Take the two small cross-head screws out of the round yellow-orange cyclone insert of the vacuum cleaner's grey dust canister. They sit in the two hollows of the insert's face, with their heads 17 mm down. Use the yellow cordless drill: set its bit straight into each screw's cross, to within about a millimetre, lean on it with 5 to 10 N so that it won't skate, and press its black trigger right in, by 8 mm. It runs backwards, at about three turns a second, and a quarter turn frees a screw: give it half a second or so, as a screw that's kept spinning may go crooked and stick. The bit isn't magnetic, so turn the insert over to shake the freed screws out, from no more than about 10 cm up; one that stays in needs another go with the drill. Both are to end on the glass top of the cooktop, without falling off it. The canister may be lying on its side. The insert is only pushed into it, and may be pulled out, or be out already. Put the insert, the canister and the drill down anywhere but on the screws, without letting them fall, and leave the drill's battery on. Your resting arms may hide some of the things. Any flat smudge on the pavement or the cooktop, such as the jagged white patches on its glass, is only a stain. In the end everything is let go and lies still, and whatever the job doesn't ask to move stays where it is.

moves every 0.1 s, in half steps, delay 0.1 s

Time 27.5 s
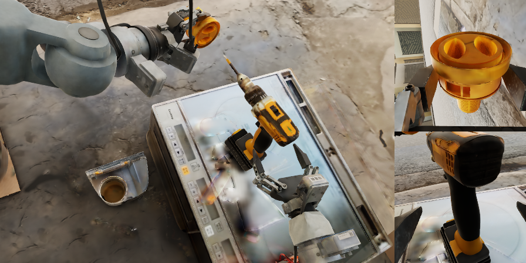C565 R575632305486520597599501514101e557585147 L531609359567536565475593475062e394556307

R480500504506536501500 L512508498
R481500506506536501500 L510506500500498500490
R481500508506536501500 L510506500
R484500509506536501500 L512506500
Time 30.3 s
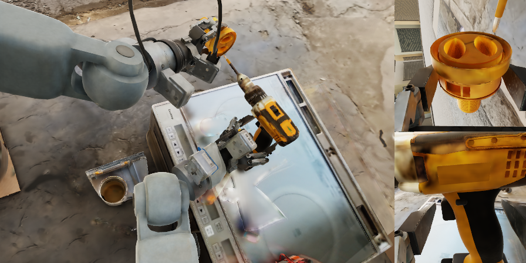C565 R579632312582509557557499418074e523615179 L541613358565536567475593474062e406560307

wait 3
R500500502500502500482 L503498495500498500490
R498500502500502500482 L504496491
R496500503500500500488e526496509 L508496488
Re536494507 L504498491
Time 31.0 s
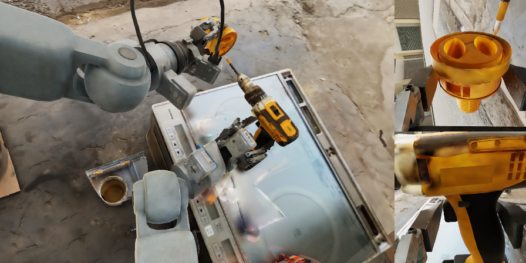C565 R579632312582509556556499417058e523616180 L542613357564536567475593474062e407560307

R499496504 L502498491
L503498493e522444518
L502496498e522446516
L502490502
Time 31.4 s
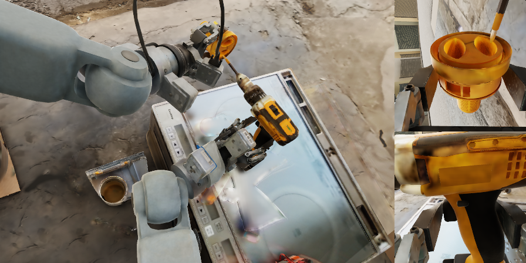C565 R578631312582509556556499417057e527615180 L542613356564537567476593472062e408556308

hold
hold
hold
hold
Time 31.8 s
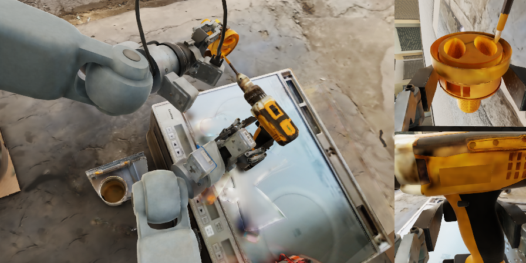C565 R578631312582509556556499417057e527615181 L542613356565536567475593473062e409554309

hold
hold
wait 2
Le524454509
Le537428513
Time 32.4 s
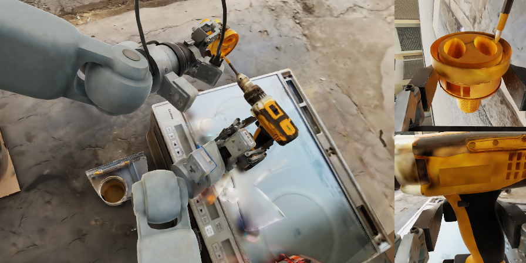C565 R578631312582509556556499417057e527615181 L542613356564537567476593472062e410552309

L504494499e541428510
L500496502e542432506
L501490504e549424502
L496488511506498501490e555418499
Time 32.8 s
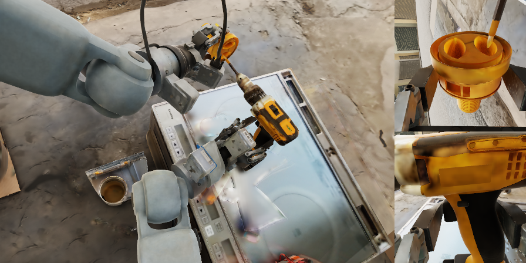C565 R578631312582509556556499417057e527615181 L543614354565538566475593471062e416541311

L494492511e544434497
L492494512
L490496512
L493496507
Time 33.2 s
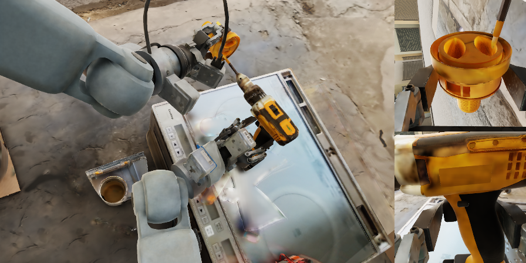C565 R578631312582509556556499417057e527615181 L543613355565537567475593473062e421534311

L497496505
L498498502
hold
hold
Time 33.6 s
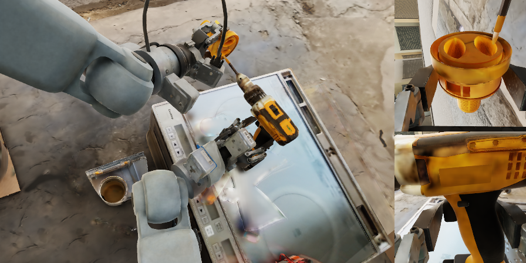C565 R578631312582509556556499417057e527615181 L542613355564537567475593473062e422531310

hold
hold
hold
hold
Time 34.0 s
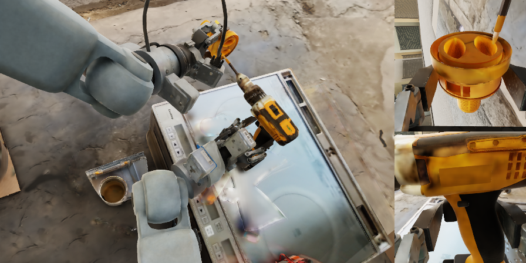C565 R578631312582509556556499417057e527615181 L542613355564537567475593473062e423531310

L502498500
L504498497500502500490
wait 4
L498502500
L496506503500502498490
L496506503
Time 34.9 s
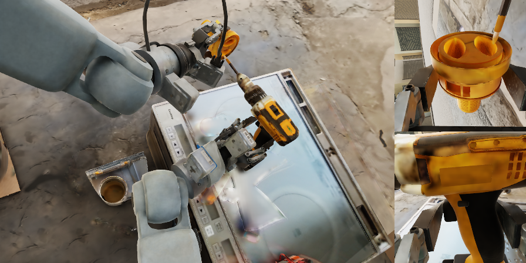C565 R579631312582509556556499417057e527615181 L543612355565536567475593473062e423531310

L496504503
L496504503
L496504503
L496504503
L496504503
L496504503
L496504501
hold
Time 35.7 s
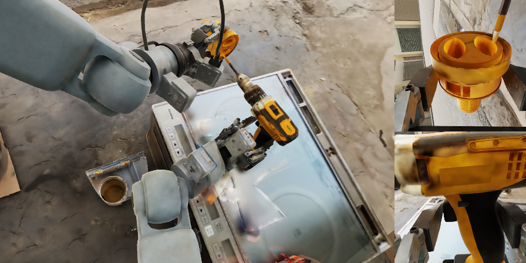C565 R578631312582509556556499417057e527615181 L542613356565536567476593474062e422531310

hold
L500504498
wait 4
L502502498
L502502498500498502490
L505500493
